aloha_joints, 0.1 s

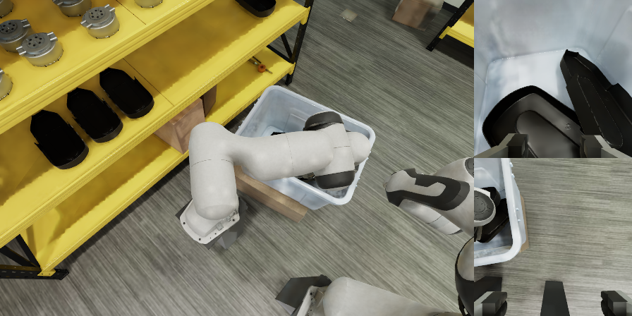R joints 16 -4 -11 -159 -2 155 47, 383 -215 557, 0 0 -100, 8 -100 0, 76. L joints -39 82 18 -90 24 149 -100, 501 134 164, 3 59 -81, 100 -3 1, 40. Camera -146 26 1377, 31 29 -91, 68 -73 0
[-0.689, 1.434, 0.315, -1.563, 0.424, 2.604, -1.749, 0.51, 0.272, -0.070, -0.185, -2.779, -0.028, 2.712, 0.815, 0.97]

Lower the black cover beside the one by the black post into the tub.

[-0.694, 1.212, 0.313, -1.768, 0.431, 2.556, -1.689, 0.51, 0.272, -0.070, -0.185, -2.779, -0.028, 2.712, 0.815, 0.97]
